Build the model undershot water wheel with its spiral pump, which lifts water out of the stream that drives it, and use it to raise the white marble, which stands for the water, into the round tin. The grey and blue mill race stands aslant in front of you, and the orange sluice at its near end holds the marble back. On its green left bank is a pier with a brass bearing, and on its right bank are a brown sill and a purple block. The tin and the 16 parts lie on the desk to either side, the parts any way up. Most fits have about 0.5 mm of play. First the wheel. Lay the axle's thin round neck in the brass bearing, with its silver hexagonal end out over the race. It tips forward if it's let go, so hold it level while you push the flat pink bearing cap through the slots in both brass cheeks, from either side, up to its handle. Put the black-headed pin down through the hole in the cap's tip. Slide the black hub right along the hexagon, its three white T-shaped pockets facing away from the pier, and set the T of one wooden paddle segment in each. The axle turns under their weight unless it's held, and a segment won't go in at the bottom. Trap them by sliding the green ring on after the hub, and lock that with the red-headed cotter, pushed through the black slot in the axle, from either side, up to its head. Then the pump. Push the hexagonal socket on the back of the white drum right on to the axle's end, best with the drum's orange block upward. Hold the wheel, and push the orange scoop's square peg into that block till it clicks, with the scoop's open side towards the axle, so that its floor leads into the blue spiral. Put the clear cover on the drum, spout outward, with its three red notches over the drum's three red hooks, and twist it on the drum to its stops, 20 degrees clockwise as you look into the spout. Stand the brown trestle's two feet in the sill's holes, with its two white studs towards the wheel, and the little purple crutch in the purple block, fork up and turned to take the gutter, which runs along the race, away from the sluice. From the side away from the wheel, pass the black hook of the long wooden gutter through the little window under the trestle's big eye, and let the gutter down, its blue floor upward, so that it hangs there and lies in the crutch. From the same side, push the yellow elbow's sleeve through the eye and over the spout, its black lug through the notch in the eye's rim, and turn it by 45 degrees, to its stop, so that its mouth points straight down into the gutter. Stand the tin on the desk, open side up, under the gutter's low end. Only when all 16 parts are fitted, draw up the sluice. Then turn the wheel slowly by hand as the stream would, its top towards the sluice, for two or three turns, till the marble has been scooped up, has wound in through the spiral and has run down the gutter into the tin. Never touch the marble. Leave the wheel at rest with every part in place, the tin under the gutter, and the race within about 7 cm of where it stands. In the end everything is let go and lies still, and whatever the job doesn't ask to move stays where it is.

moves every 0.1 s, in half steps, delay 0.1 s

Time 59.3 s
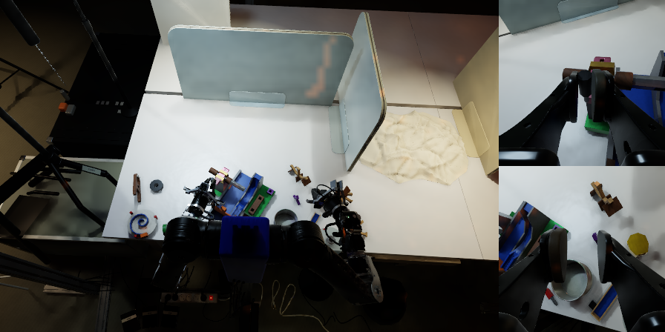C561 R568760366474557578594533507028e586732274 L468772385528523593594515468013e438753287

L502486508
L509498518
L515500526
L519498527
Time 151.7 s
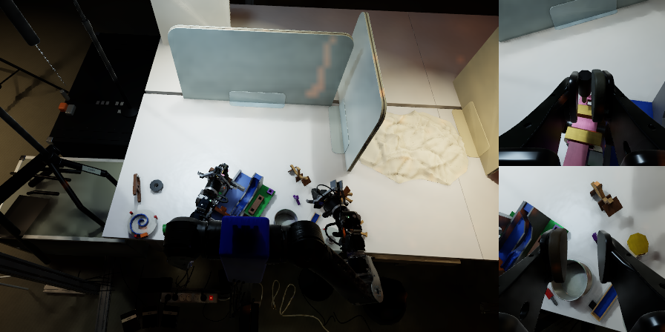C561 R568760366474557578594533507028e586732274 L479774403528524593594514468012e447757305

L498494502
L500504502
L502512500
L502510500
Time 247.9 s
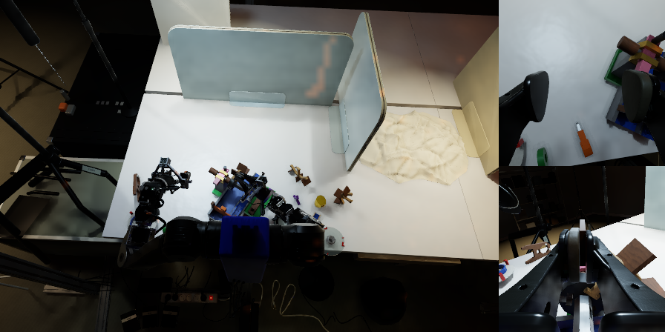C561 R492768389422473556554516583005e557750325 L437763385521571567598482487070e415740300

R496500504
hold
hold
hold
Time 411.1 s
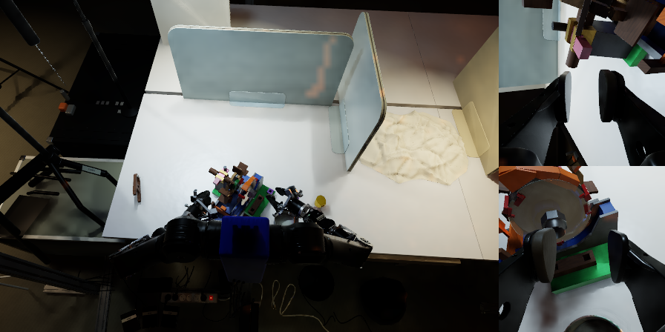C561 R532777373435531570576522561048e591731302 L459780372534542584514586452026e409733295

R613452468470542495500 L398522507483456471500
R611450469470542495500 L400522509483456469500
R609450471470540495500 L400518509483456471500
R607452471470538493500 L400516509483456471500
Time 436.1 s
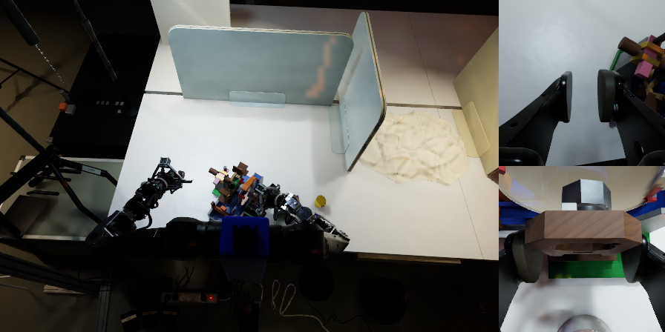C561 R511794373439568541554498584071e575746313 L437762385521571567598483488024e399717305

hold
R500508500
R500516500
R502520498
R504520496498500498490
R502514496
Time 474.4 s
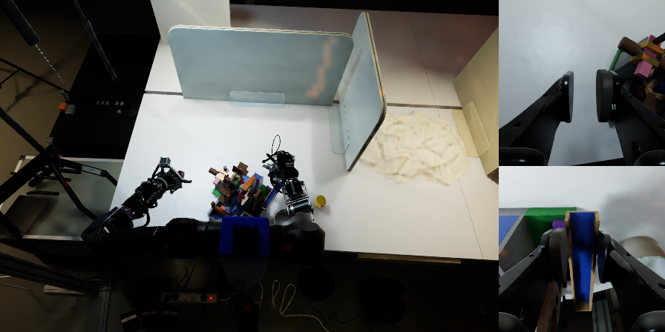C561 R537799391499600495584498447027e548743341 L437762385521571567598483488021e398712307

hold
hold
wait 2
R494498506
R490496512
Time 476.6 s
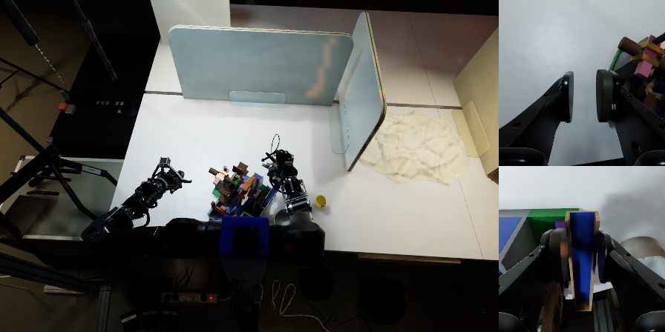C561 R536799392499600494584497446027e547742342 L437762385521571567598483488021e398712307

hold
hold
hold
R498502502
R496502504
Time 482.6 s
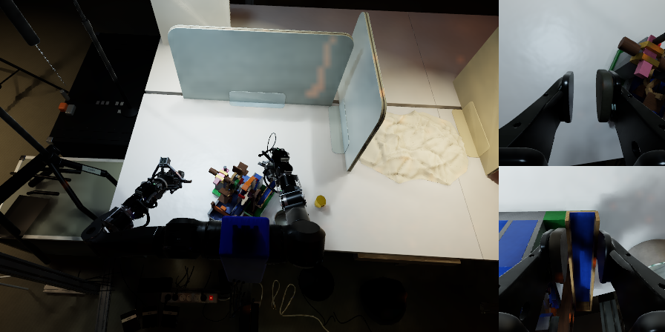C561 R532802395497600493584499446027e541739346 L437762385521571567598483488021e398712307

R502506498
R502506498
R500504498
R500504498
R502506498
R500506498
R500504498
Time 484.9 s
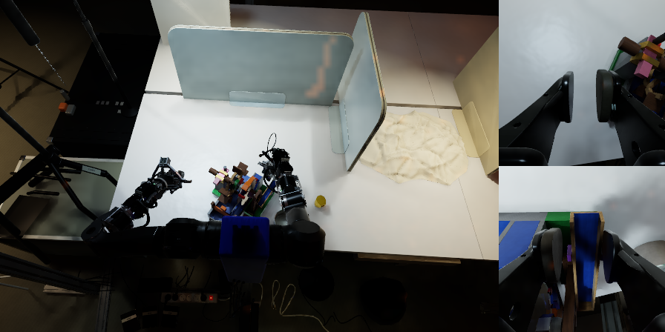C561 R531801395496600493584500446037e542739346 L437762385521571567598483488021e398712307

R530458501500482498520
R556478490498466496520
R577496480496452494511
R587506475494446496500
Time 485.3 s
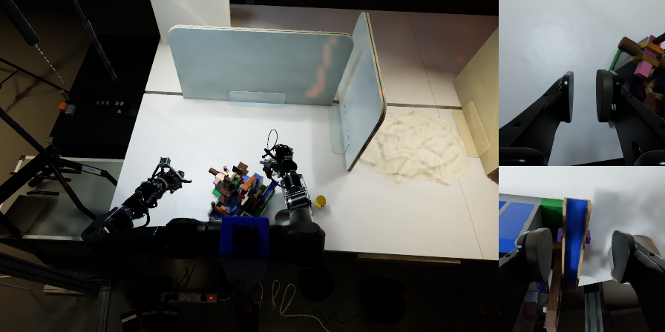C561 R536795394497600491592500461055e547739345 L437762385521571567598483488021e398712307

R591514469490444496500
R593514467490444496500
R593514465490442494500
R593516465490442494500
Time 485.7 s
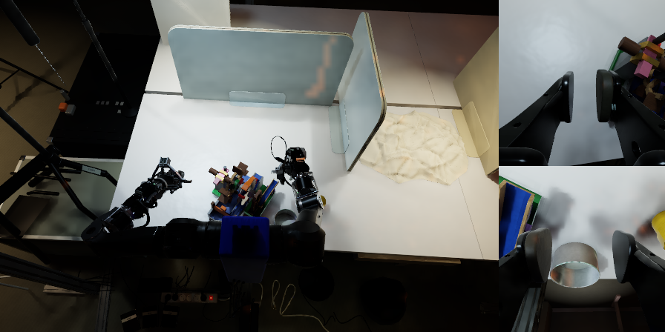C561 R551796389502599487600498501056e556738343 L437762385521571567598483488021e398712307

R593516465488442496500e560484486
R591514467490444496500e562480486
R601510467490444492500
R599508471492444494500
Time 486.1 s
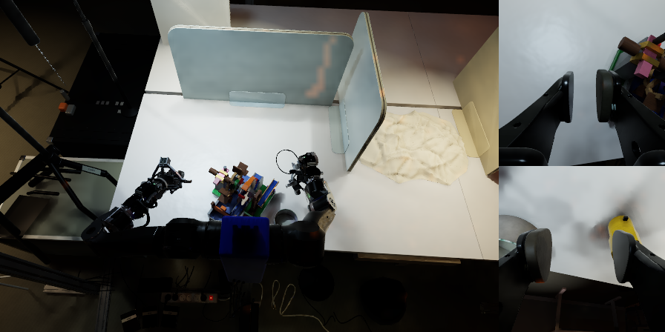C561 R566799382509598483591500542056e566736340 L437762385521571567598483488021e398712307

R579508474492454496500
R565506476494464494500
R537506483496480496500e528484493
R520504487496494498500e518486497
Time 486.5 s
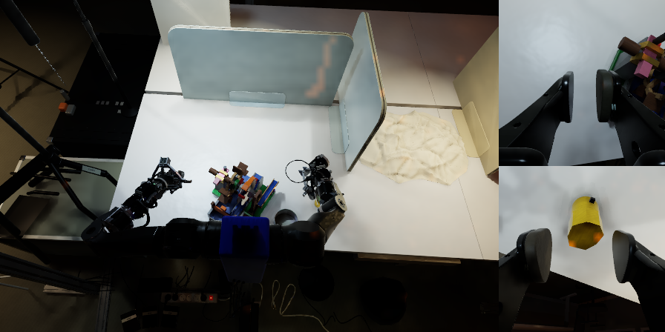C561 R579801378515597482574501568056e572734338 L437762385521571567598483488021e398712307

R512498496
R508494506
R506498502
R506498500
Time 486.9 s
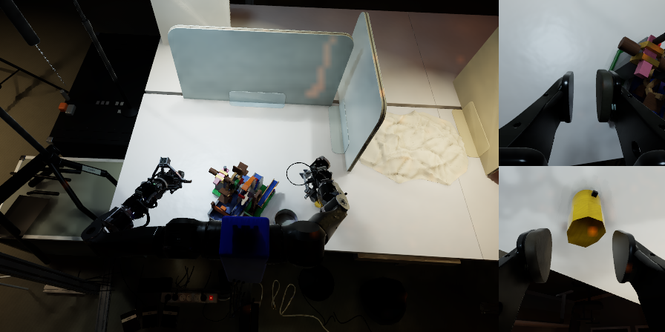C561 R580801378516597482573501568056e574733338 L437762385521571567598483488021e398712307

R504498500
R504498500
hold
hold
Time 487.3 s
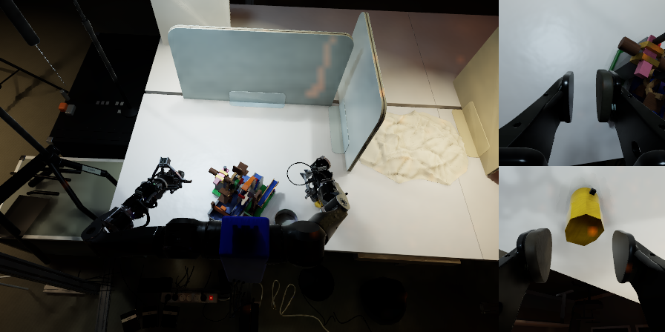C561 R581801378516597482573501568056e574733338 L437762385521571567598483488021e398712307

hold
R506516496502500498500
R510534492502502496500
R510540486
R502536486
R496532490
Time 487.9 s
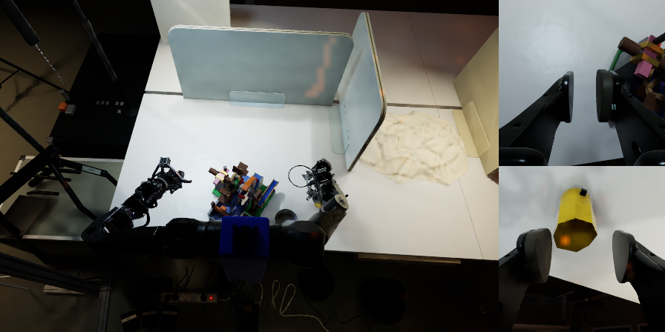C561 R583805378518597484574497567056e573733338 L437762385521571567598483488021e398712307

R498530490e486498514
R498518492498500500472e494494512
R504504498498500498472
R500498504500500500484
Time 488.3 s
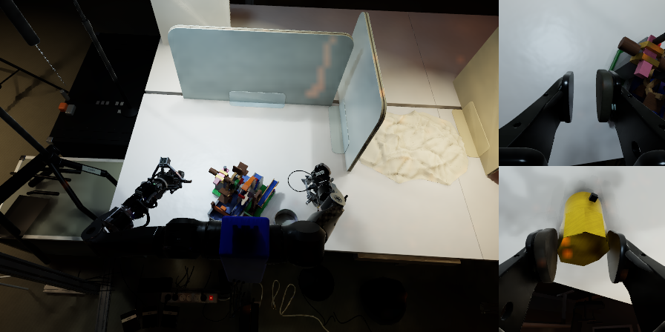C561 R583810375518597482574499567044e571733339 L437762385521571567598483488021e398712307

R500500502500500500486
R496502500500500500486
R496502500500500502486
R496502500
hold
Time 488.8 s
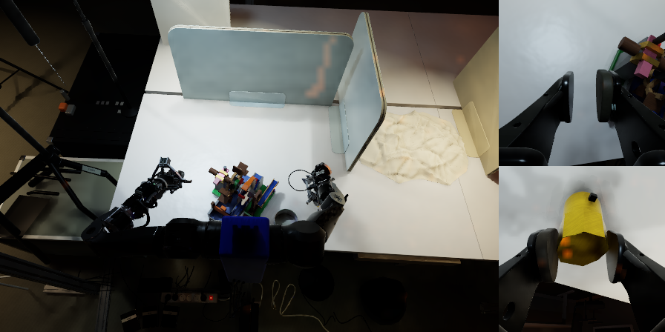C561 R584810375518597482574499567043e571733340 L437762385521571567598483488021e398712307

hold
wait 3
R496476500
R492452498502500502490
R476446497513500518490
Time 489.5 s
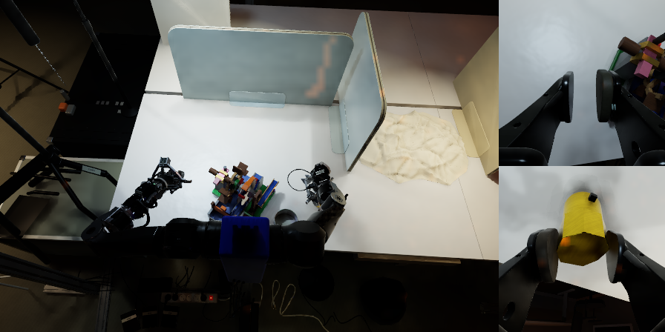C561 R581806376516597482574500567043e575732337 L437762385521571567598483488021e398712307

R468452489519502527490
R451464475521502537490
R439468474525502545490e564476434
R429472472528502549490e558474432
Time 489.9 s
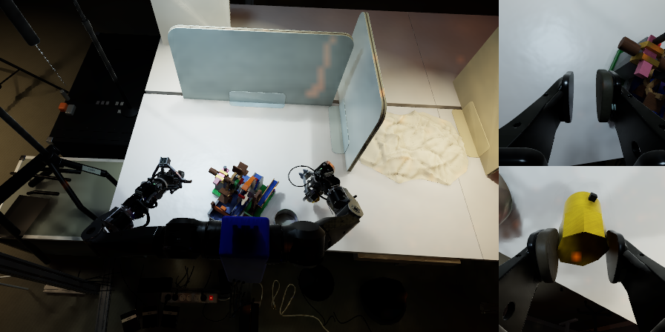C561 R571798376493600496574508567043e584730329 L437762385521571567598483488021e398712307

R437472468527502547490
R431480466526502549490
R429484468526502549490
R425490466526502549490
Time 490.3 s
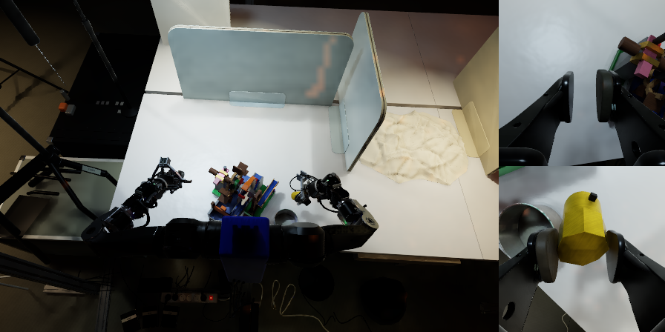C561 R554791373455587520570521569043e592728316 L437762385521571567598483488021e398712307

R425496466526502551490
R423502464526502551490
R421508464526502551490
R415512467524502555490e473538477
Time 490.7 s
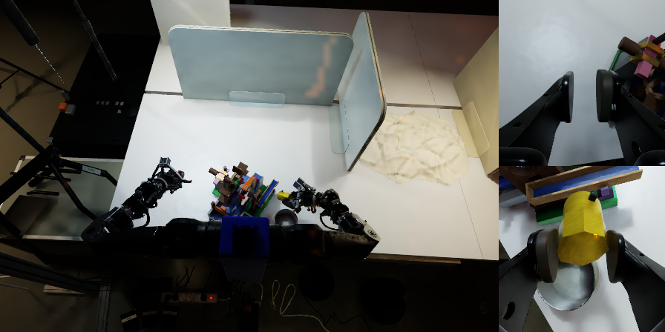C561 R539788369428559537561528574043e591732308 L437762385521571567598483488021e398712307

R417514469522502555490e464544487
R433516470517500541490
R441512476513502536490
R468508485507502520490
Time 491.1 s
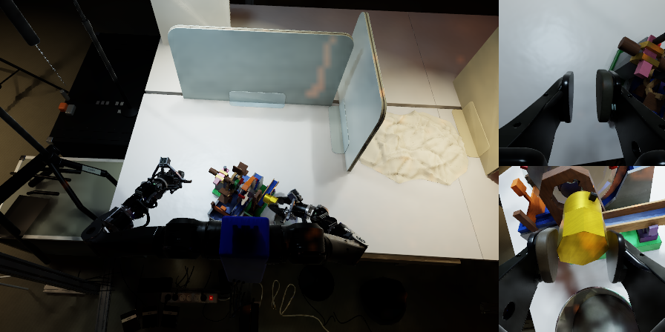C561 R527789366416531544553533578043e585739306 L437762385521571567598483488021e398712307

R486508490500500508490e494504506
R498502494e504494508
R502504498
R506498504
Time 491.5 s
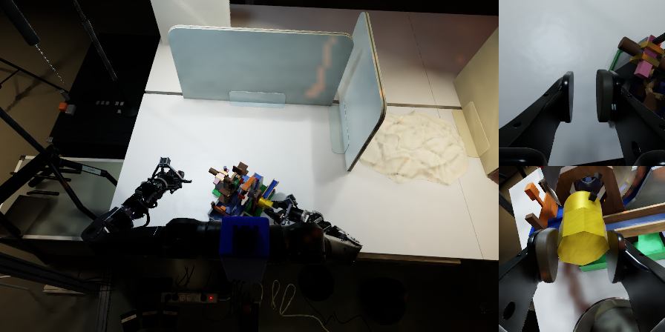C561 R523791363413524544550536579043e583741306 L437762385521571567598483488021e398712307

R504498504
hold
hold
hold
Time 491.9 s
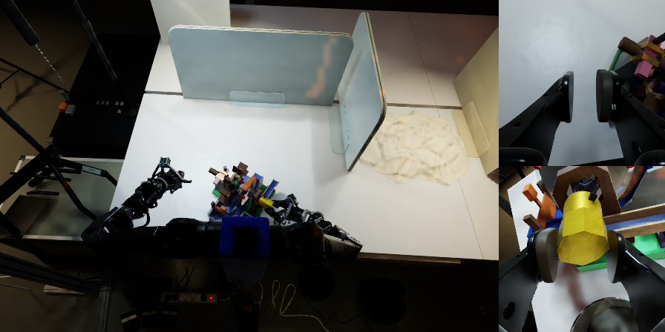C561 R524791364414525544551536579043e583740308 L437762385521571567598483488021e398712307

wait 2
Re513484522
Re523468545
Re524460557
R504498502
R508496510
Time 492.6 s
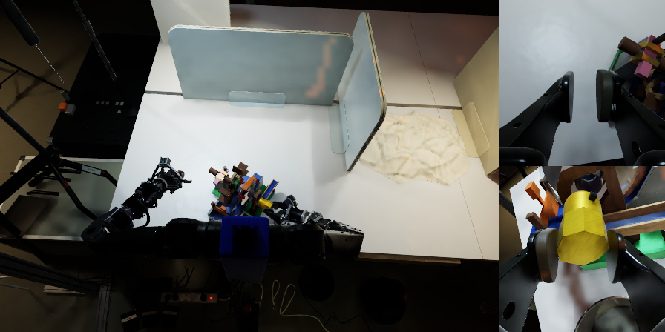C561 R523792362413526541548537579043e586737313 L437762385521571567598483488021e398712307

R513492518504508500490
R508494514502506500490
R506496506
hold
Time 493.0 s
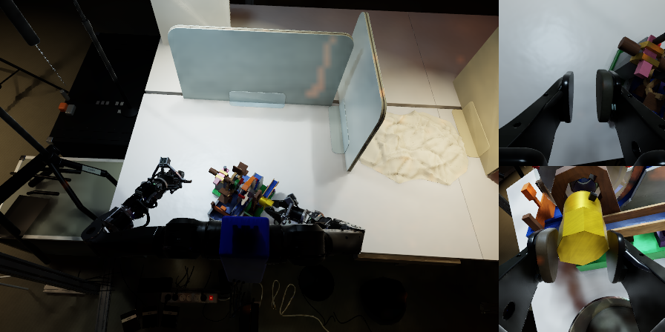C561 R524791364414525544551536579043e586736314 L437762385521571567598483488021e398712307

hold
hold
hold
hold
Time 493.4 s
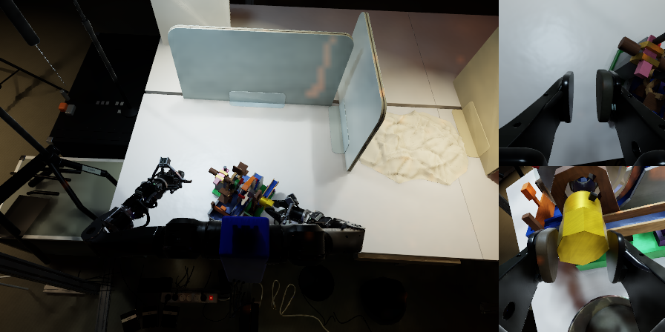C561 R524791364414525544551536578043e587735315 L437762385521571567598483488021e398712307

hold
R494498504
R488498510
R488498508
R492500504e494508492
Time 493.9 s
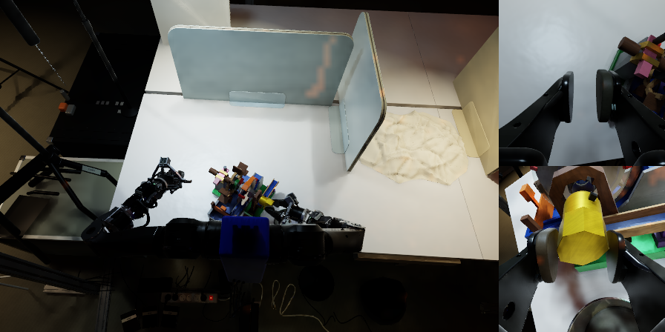C561 R524791365414526545551535578043e586735315 L437762385521571567598483488021e398712307

R494500500e496508492
R496498500
R496504492
R496504494
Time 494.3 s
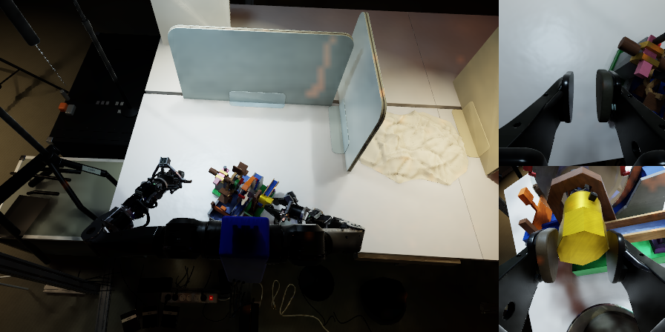C561 R523790366414526545551534579043e586736315 L437762385521571567598483488021e398712307

R496504496
hold
hold
hold
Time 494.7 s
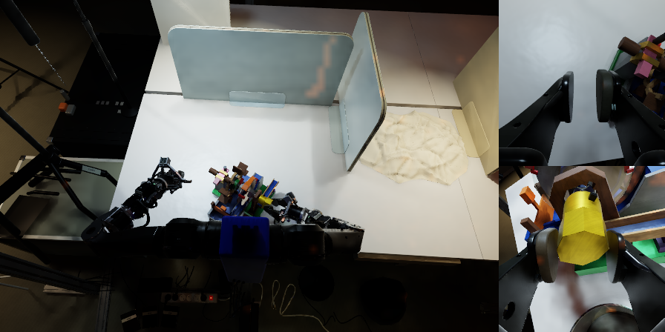C561 R523790365414525544551535579043e586736314 L437762385521571567598483488021e398712307

hold
R504502496
R506502492
R506500494
R504500498
R498498506
R492496512
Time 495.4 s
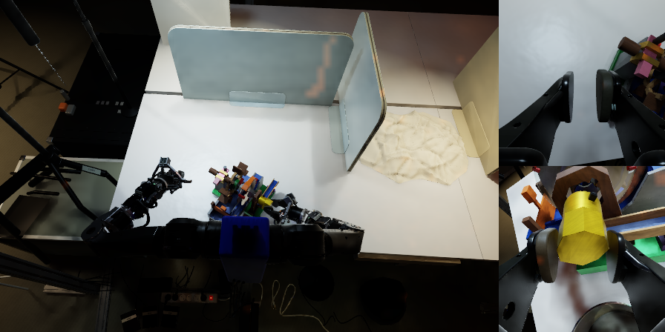C561 R523791364414525544551536578043e586736314 L437762385521571567598483488021e398712307

R494496512
R496494508
R498494508e498504494
R498494506e498504494
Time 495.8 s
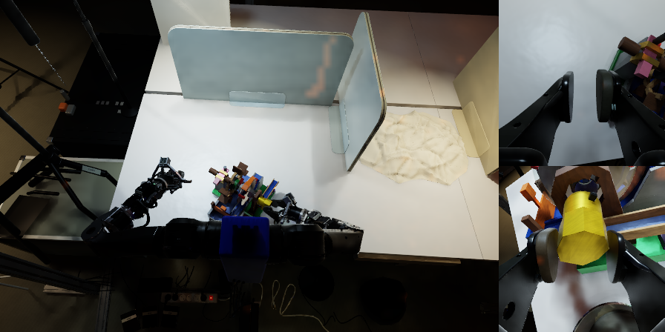C561 R522791365414526544551535579043e585737314 L437762385521571567598483488021e398712307

R498494506
R498502496
hold
hold
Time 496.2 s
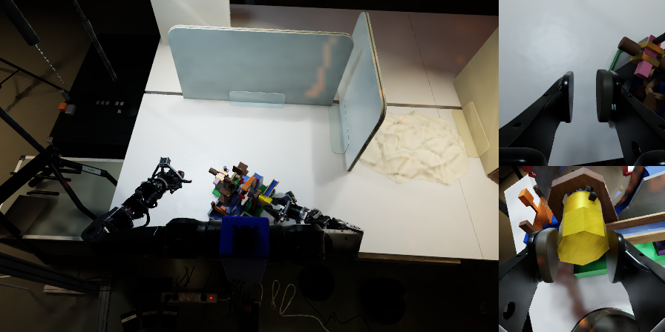C561 R522790366414525544551535578043e585737314 L437762385521571567598483488021e398712307

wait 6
R496500502
R490502504
R488502508
R488502510
R494502510
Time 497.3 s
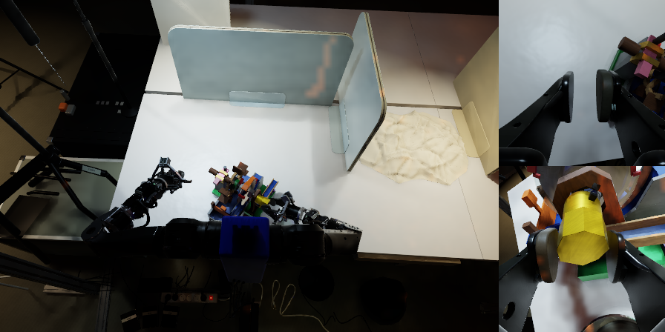C561 R520790366414525544550536579043e584738314 L437762385521571567598483488021e398712307

R494502504
R494502504
hold
hold
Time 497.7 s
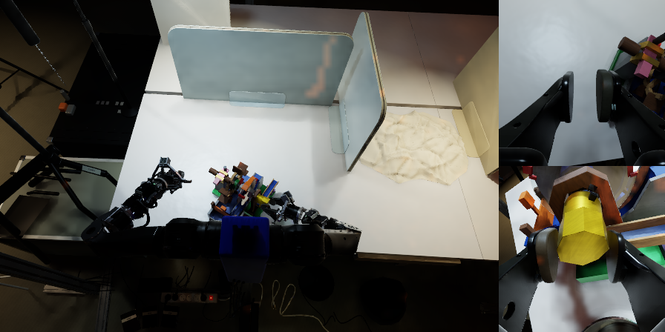C561 R520791367414525545551536578043e584738314 L437762385521571567598483488021e398712307

hold
hold
hold
hold
hold
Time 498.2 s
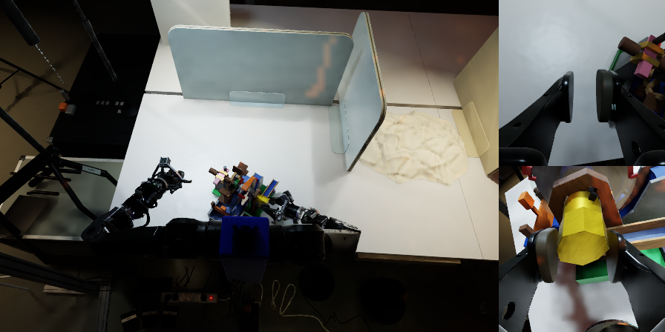C561 R519790367414525545551536578043e584738315 L437762385521571567598483488021e398712307

hold
R498498502498502496490
R496496504496504492490
R500496502498502494490
R504498500
R504498500
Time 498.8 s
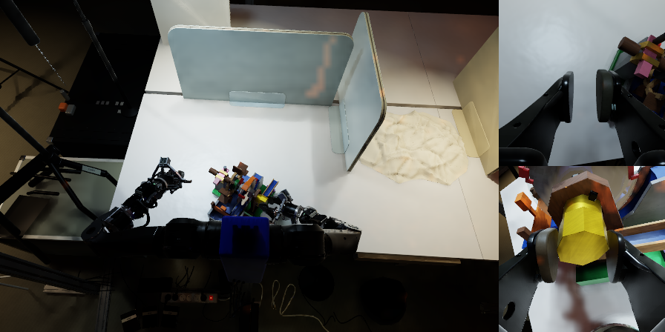C561 R518790368416528545553536577043e584738314 L437762385521571567598483488021e398712307

R504498500
R504498500
R504498500
R504498500
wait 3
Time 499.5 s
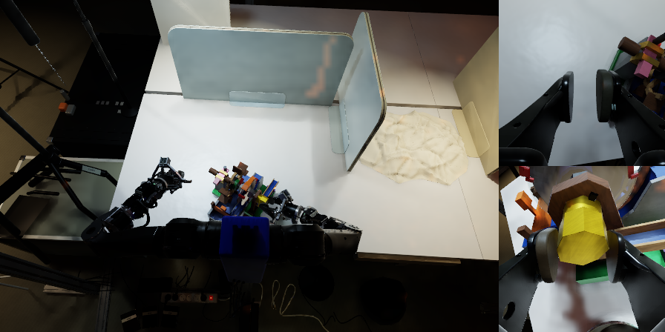C561 R519790367415529545553535577043e584738314 L437762385521571567598483488021e398712307

hold
R498500500
R496500500
R494500500502500502490
R492502500502498504490
R492502500
R490504498
R490502500502498504490
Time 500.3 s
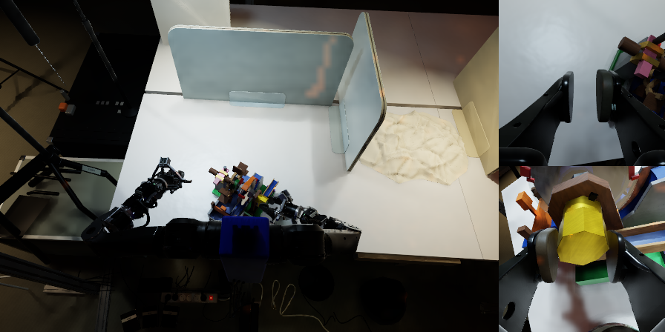C561 R518790367415527545552535578043e584738315 L437762385521571567598483488021e398712307

R490502502
R492502502
R490502502
R490502502
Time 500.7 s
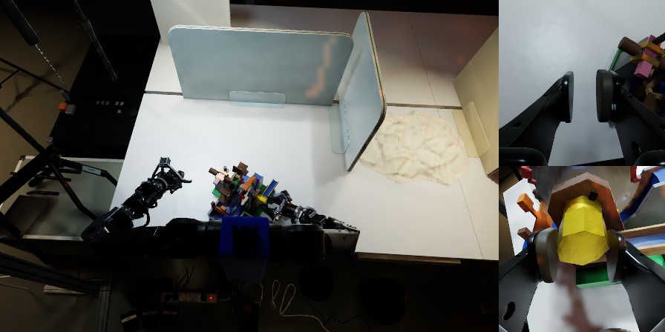C561 R518790368414525545552535578043e583739315 L437762385521571567598483488021e398712307

R490502504
R488500504
R490500502
R492500500
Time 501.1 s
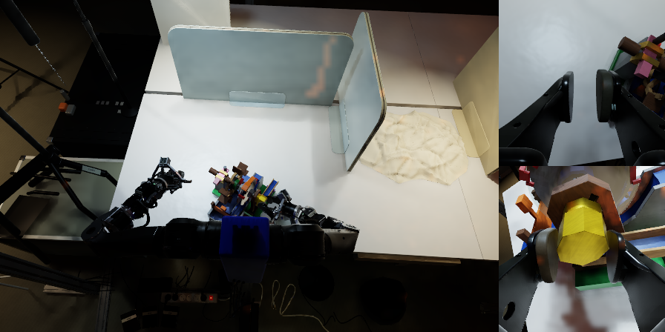C561 R517790368414526545552535578043e583739315 L437762385521571567598483488021e398712307

R494502500
R494502500
R494500498
R496500498
hold
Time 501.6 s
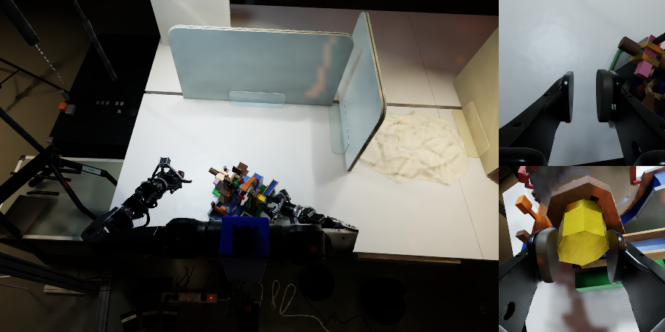C561 R516790369414525545551535578043e582739316 L437762385521571567598483488021e398712307

R498502500
R496500502
R494498502
R494498502
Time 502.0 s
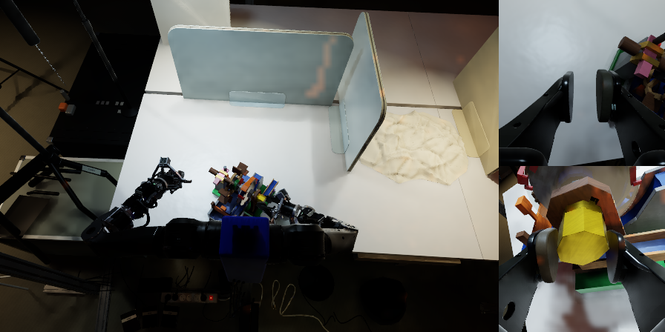C561 R516790369414525545551535578043e582739316 L437762385521571567598483488021e398712307

R496500504
R496500504
R496498502498498498490
R498498500496496496490
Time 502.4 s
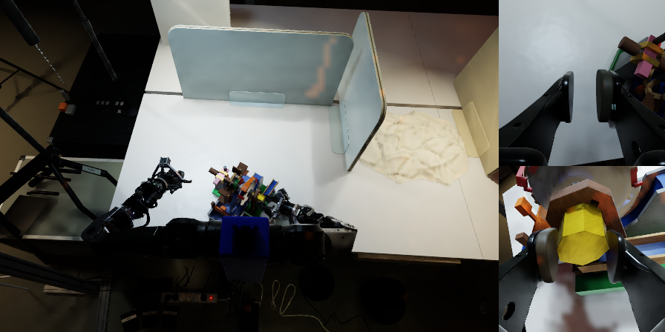C561 R515790369414526544551535578043e582740316 L437762385521571567598483488021e398712307

R500500502502496492490
R498500502510496490490
R498502500514498490490
R498502498514498492490
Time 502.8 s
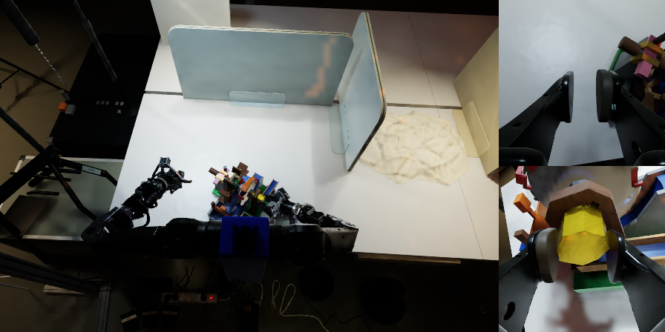C561 R515790369414528543550531581043e582739317 L437762385521571567598483488021e398712307

R500504498512500492490
R500506500508500494490
R502506502504500494490
R502506502
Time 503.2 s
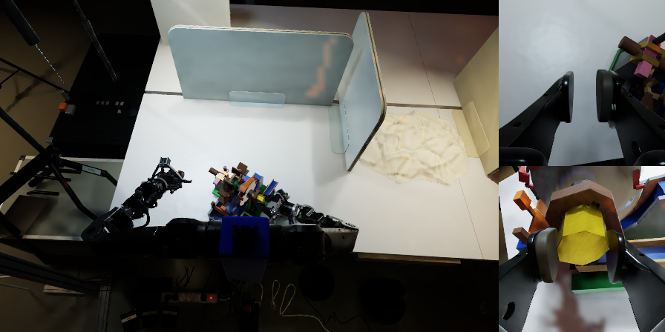C561 R515790369414528544551527582043e582739316 L437762385521571567598483488021e398712307

R500504502
R502506502
R502506502
R502506502
R502506502
R502506502
R502506502
R502506502
R502506502
R502506502
R500502502498502500490
R500502504494506504490
R502500504492506508490
R502498502492506510490
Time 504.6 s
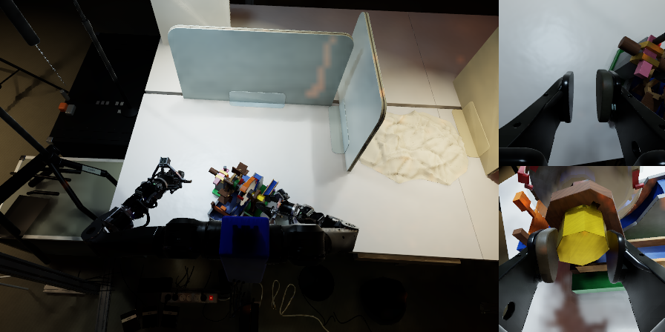C561 R515790369415527544551530580043e582739316 L437762385521571567598483488021e398712307

R504498500496506508490
R508498500500506506490
R512498498502504504490
R510498500
